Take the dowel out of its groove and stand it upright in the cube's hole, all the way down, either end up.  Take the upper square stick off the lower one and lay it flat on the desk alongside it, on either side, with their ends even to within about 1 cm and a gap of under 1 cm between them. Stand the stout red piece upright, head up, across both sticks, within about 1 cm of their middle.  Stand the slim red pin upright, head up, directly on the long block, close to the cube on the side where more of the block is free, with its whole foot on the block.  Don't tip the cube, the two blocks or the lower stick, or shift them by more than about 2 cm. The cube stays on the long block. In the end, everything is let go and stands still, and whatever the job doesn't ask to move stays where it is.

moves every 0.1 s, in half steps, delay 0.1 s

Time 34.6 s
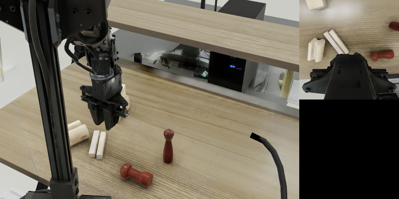C533 R480609389502600499418502557017

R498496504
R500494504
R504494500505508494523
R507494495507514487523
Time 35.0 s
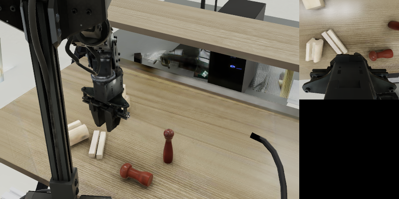C533 R480609389502600499419503559026

R509494493508522483513
R507498489506530485500
R507496489508532483500
R509496489508532483500
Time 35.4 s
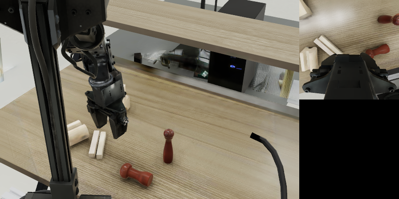C533 R483610387515599499434511575039

R508496485504530482500
R510496479502532480500
R510502479500532480500
R510506479498532480500
